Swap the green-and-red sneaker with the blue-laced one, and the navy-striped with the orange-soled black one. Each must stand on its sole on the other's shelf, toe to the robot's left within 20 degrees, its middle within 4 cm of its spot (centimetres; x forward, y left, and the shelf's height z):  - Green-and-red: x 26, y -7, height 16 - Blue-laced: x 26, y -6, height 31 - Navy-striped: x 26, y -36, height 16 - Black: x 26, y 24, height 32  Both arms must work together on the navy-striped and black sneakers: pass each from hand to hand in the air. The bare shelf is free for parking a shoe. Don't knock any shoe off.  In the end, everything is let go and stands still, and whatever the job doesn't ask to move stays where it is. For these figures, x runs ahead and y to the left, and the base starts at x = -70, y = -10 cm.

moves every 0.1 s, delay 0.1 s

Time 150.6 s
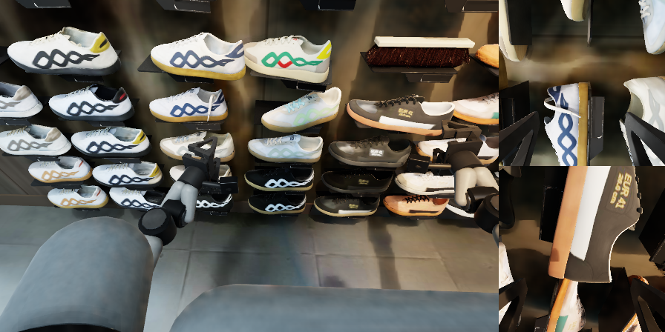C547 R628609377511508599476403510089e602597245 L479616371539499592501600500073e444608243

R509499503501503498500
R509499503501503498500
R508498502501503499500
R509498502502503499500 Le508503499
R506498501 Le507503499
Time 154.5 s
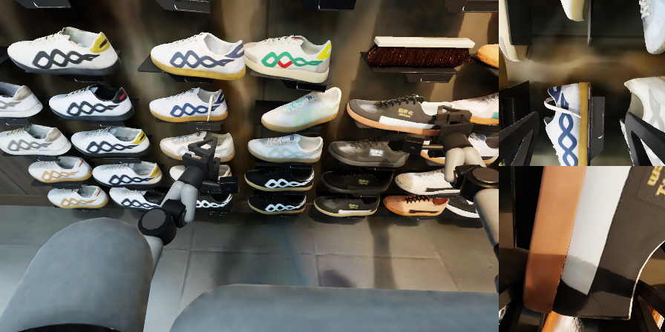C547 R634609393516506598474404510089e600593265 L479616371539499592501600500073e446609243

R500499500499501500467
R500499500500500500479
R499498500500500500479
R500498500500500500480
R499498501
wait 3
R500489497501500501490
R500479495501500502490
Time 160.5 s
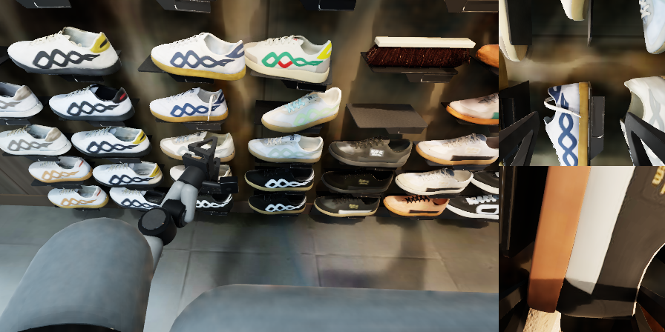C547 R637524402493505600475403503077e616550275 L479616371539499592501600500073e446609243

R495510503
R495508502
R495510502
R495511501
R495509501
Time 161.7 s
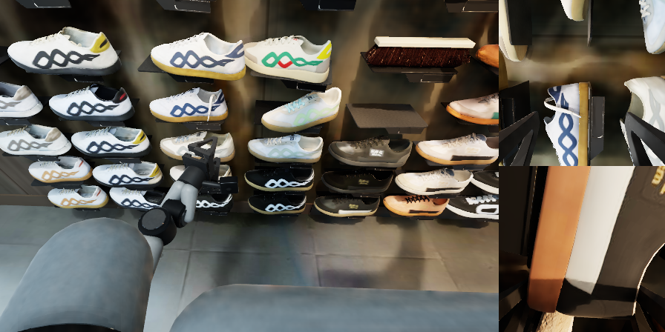C547 R637528402493505600475403503077e615551276 L479616371539499592501600500073e446609243

R498504501
R498504501
R498504501
R499503501
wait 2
R500501500500500499514 L488499501500499500500
R500500500500500499513 L476499501500498500500
R500501500500500500510 L464499501500496500500
R502502500 L462503499499496500500
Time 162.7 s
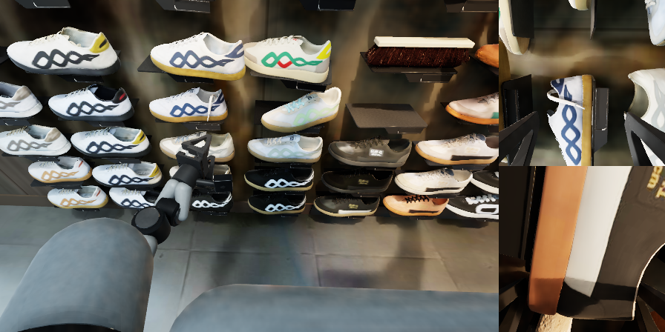C547 R636528403492505600475403502088e615552276 L473615372538499593500600501073e445608242

R502503500 L465503499500497500500
R502501495 L465503499500497500500
R503500491 L463502500500496499500
R505501489 L463500500500496500500e498498501
R509499480 L464501500500497500500e498498502
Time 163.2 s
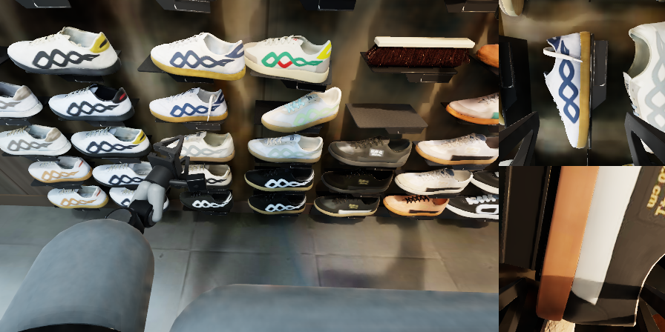C547 R634529401490504599475403502088e616554274 L456616372532500595500600501073e441606242

R507499471 L462500500500496499500
R507502470 L464500501500496499500
R493510476497502499500 L468498501500497500500
R478515481497502501500 L471497501501497500500
R472515485 L475497501e501499505
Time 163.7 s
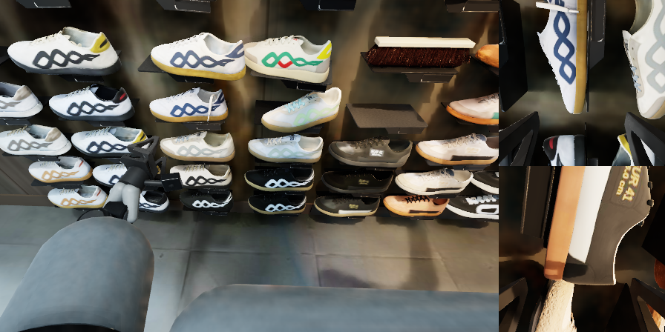C547 R633527389492504600475403502088e620560262 L439617372527500596500600500073e439605243

R474515492 L486498500e505502504
R472514497499502502500 L494498501
R464512498500501502500
R479507499
R481508499499501502500
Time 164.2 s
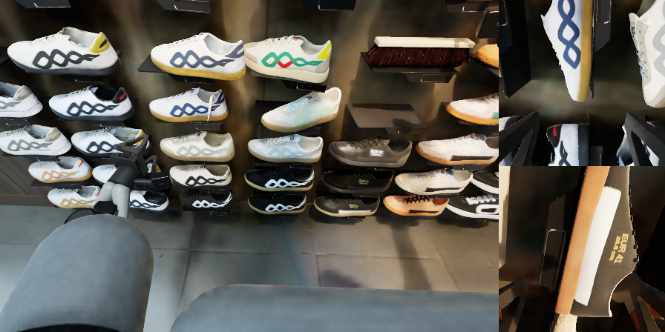C547 R617532386492503600477403502088e619569257 L434615372525499597501600501073e439605244

R475510499 Le508504502
R461513498499500502500e498507498 Le509505502
R477509500
R480508500
R475507499501502501500
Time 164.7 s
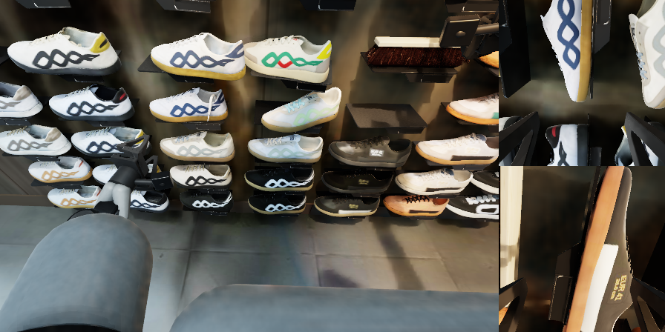C547 R605536386493504600481402503088e618573257 L435616373525498597501600501073e441606245

R461509497
R477505498
R481505499500501501500 Le509504501
R474507499500502502500 Le510505502
R461510498
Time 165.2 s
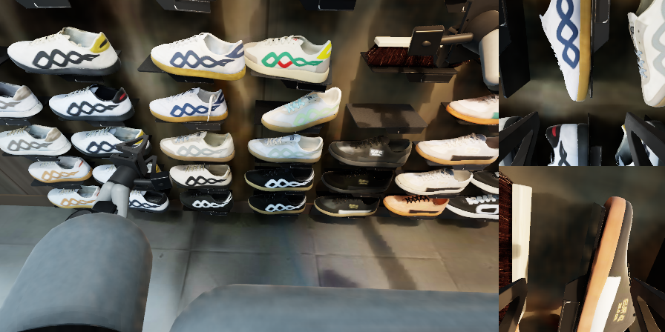C547 R592541386494503600482402502088e616575258 L434616373525499597500600501073e442607245

R477502498
R481500499501502501500
R474503499
R461508497499499502500
R479502498
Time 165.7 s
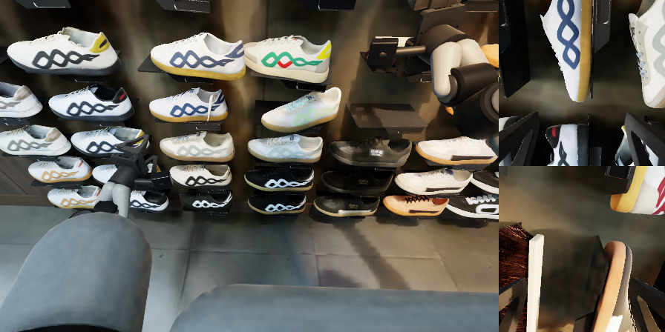C547 R576546385494504600484401503088e613577262 L435616373525499597501600501073e444607246

R480499499501501501500 Le507503501
R474504499501502502500 Le508503502
R463509498
R479501499
R480499500501501501500
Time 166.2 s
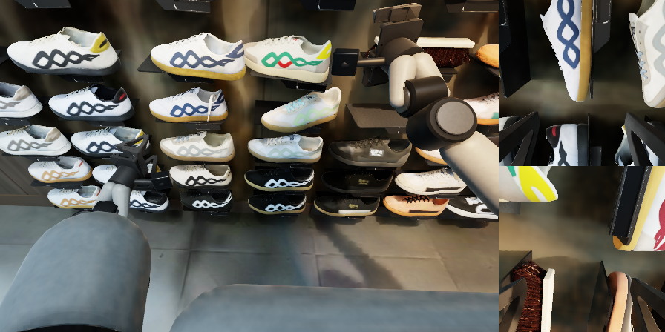C547 R562550385494504600487401503088e608580267 L434616373525499597501600501073e445608246

R476502499501503502500
R464511498
R481506501e490499511
R482502501501501501500e491497512
R476503500501502501500 Le507502502
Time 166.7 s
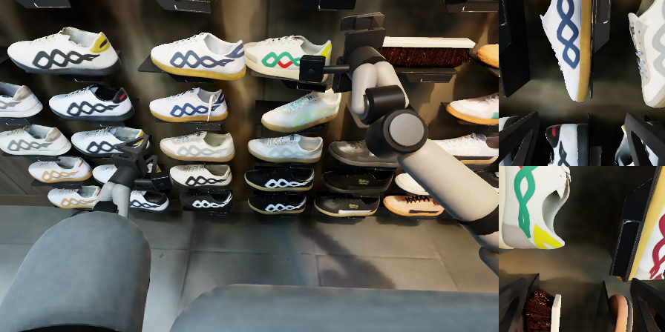C547 R549553384495503600489401503088e602583273 L434616373525499597501600501073e446608246

R464509499500501502500 Le507503502
R479506500
R481502501
R476505500501502502500
R463511499
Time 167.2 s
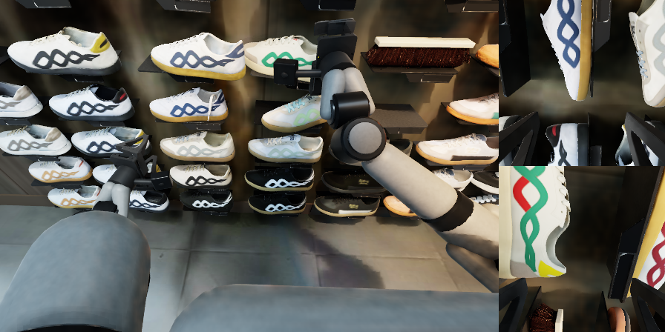C547 R536555384497501600491400501088e594585279 L434616373525499597501600501073e447609247

R478506500e485499510
R480505500500501502500e485497511
R475505499
R464510499500501501500
R477505499 Le506502501
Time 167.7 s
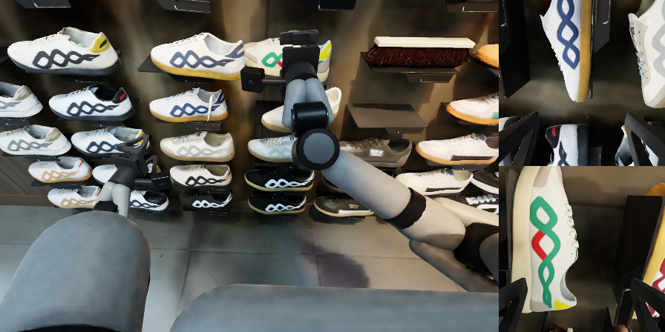C547 R521560384497501600493400501088e584587284 L435616373525499597501600501073e447609247

R479503500500501502500 Le507502502
R474505499
R463511498500501502500
R477506498
R479503499
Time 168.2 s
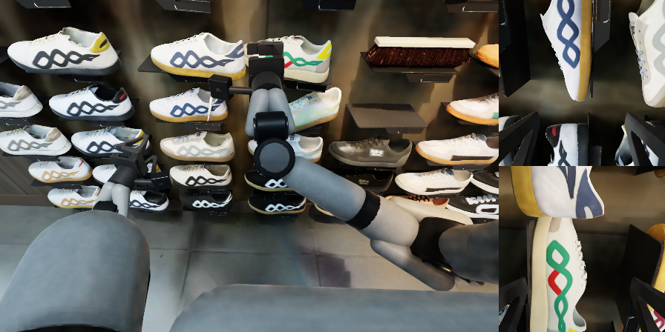C547 R506564384497502600496400502088e571589288 L434616373525499597501600501073e449610247

R477506499501501502500
R471509498
R477505498
R489502499
R491502499500501501500
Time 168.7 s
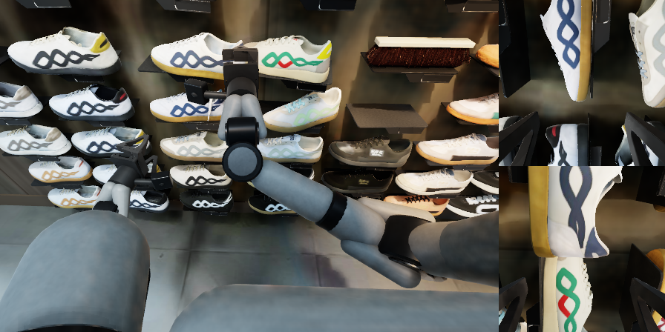C547 R495567384497502600498400501088e560590290 L434616373525499597501600501073e449610248

R491503499
R489504499
R492502498501501501500 Le506502502
R495502499 Le506502502
R494503499
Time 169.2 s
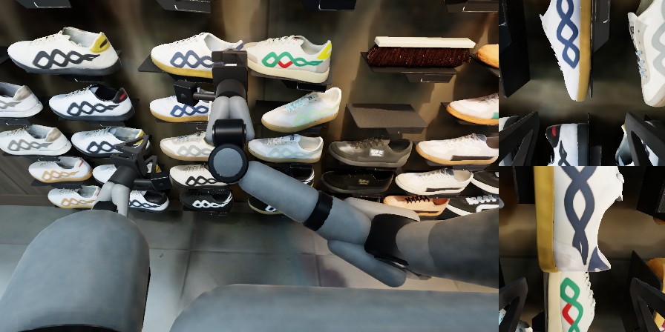C547 R491568384498502600499400502088e555590290 L434616373525499597500600501073e450610248

R494503499
R494502499
R496501499
hold
R502501499
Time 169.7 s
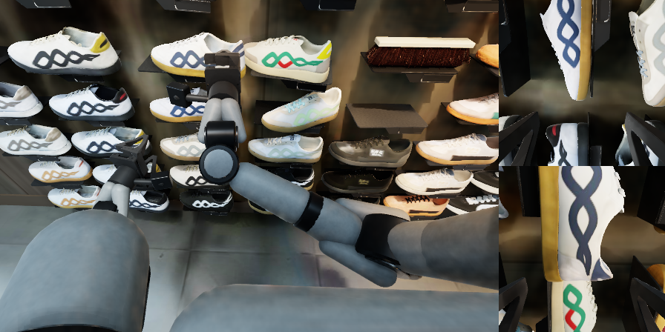C547 R487569384498502600499400502088e552590290 L434616373525499597501600501073e450610248

R502501499
R502501499
R502501500
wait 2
Le488495493
Le475489489
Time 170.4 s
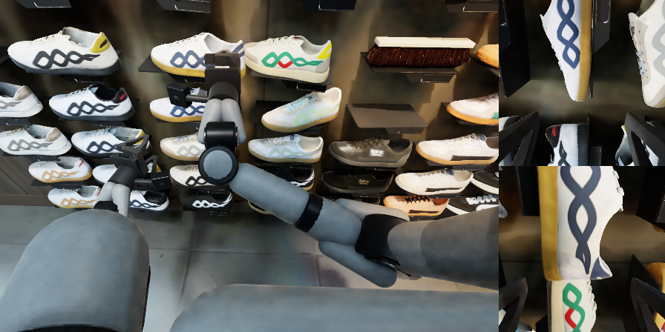C547 R487569384499501600500400501088e552590290 L434616373525499597501600501073e449610248

Le467484487
L500498498e466481488
L502498499e464477491
Le462473494
L500502499e462470497
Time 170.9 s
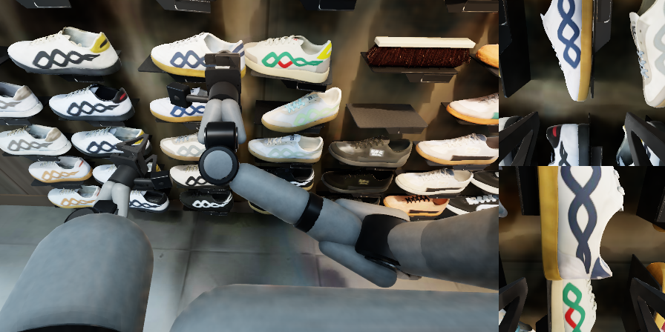C547 R488569384499501600500400501088e552590290 L434615373526499597501600501073e437604245

L500502499e463467500
L499502499e464465503
L498502499e467465506
L497501499
L497500499
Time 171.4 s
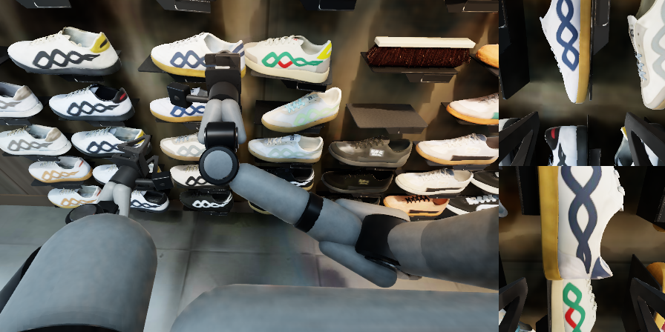C547 R488569384499501600500400501088e552590290 L435616373526499596500600501073e425593246

L497502498
L499502498
L499502499
hold
hold
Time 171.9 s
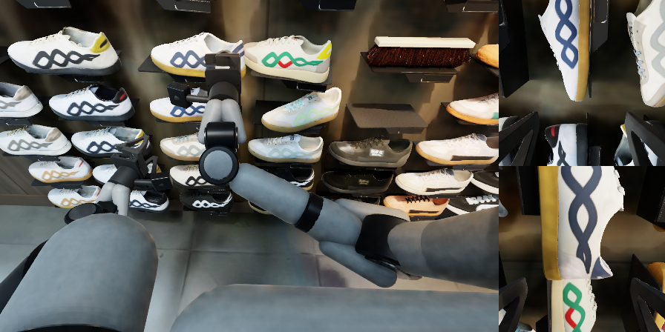C547 R488569384499501600500400501088e552590290 L434616373526499597500600501073e423590246

hold
hold
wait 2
R499501510500501500500
R499502519500502500500
R498503525
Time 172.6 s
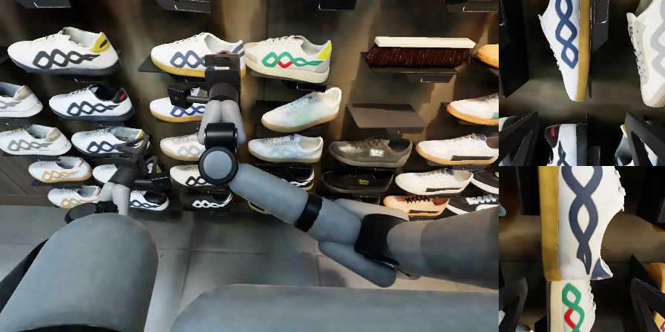C547 R488570385500500600498400500088e552590290 L434616373525499597500600501073e422590247

R497498522
R496497518
R497498512
R498498510
R498497510
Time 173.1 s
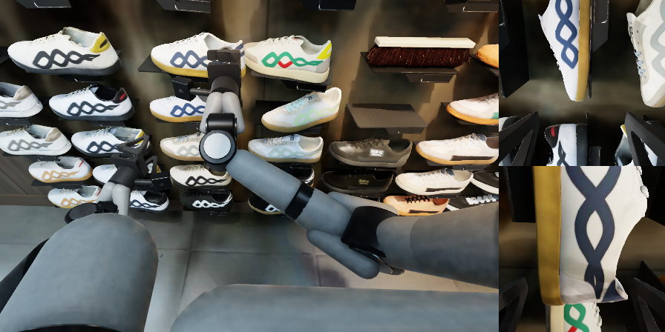C547 R488571394501501600498400501088e547588292 L434616373526499597500600501073e422590247

R498497510
R497497509
R497496509
R499496510
R498497508
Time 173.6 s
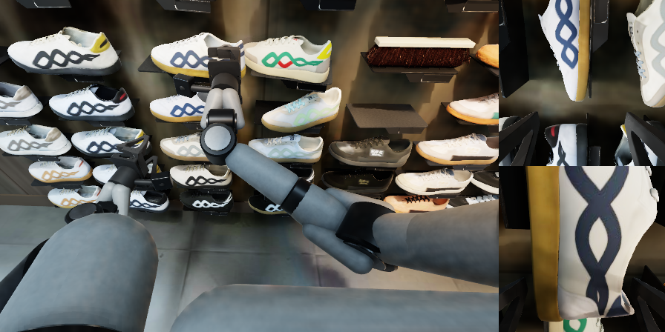C547 R488571398501501600498400501088e545587293 L434616373525499597500600501073e422590247

R498497505
R498497502
R499497502
R499497502
R499497502
R499497501
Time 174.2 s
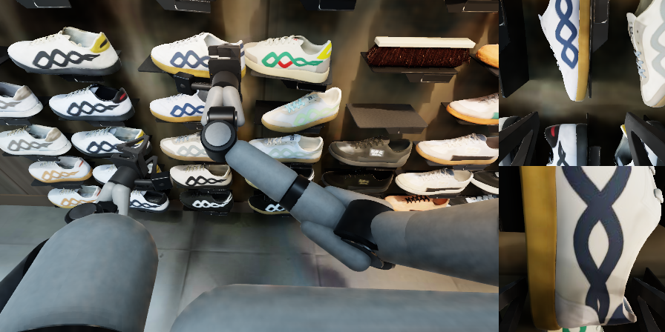C547 R488571399501501600499400501088e545586293 L434616373525499597500600501073e422590247

R499498500
hold
hold
R500499501500500501463
R500499500500500501463
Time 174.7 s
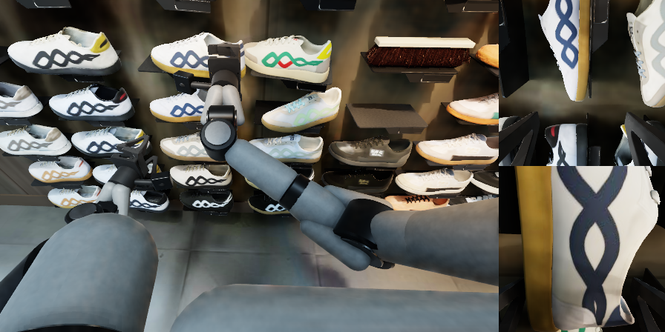C547 R487570399500501600499400501082e544586293 L434616373525499597500600501073e422590247

R500499500500500500475
R500499499500500500483
R500500500500500500483
R500500500500500500483
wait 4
R500489497501500501490 L512499497500501500500
R500479494 L524500495500503500500
R502479481 L536501492499506500500e514516487
